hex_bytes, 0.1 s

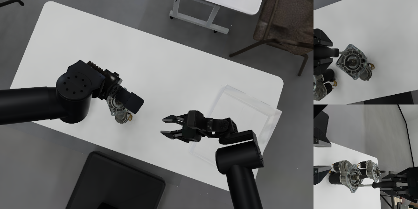R 29 871 12, -86 50 5, 16 17 97, 34. L -152 849 141, 0 100 6, -56 5 -83, 23. Camera 1156, 0 99 10, 100 0 0

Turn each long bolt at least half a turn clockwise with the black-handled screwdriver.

800800800800800800ABE7FA7FC80E813805901FFF
